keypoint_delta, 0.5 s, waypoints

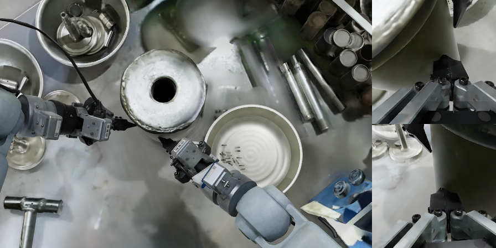R -52 1037 126, -63 58 52, 63 -1 78, 0. L -111 1020 155, 74 67 4, -19 27 -94, 0. Camera 1160, 0 99 15, 100 0 0

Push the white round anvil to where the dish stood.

R504498507500499503501499503 L501497498500500496502498505
